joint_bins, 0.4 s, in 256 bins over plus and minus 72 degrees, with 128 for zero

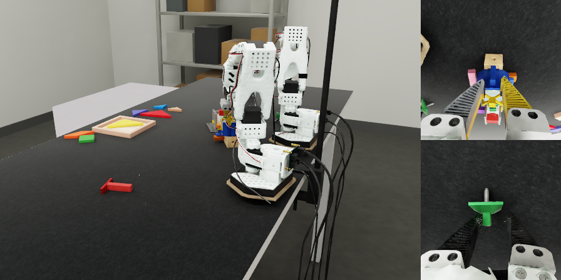R joints 70 7 24 59 1, 63 -307 30, 1 1 -100, 28 -96 -1, 23. L joints 52 -18 33 56 97, 117 -47 76, 18 -26 -95, 81 59 -1, 14. Camera -224 738 340, 42 -84 -35, -89 -45 0

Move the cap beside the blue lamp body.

128 127 129 128 128 51 128 128 128 128 128 29
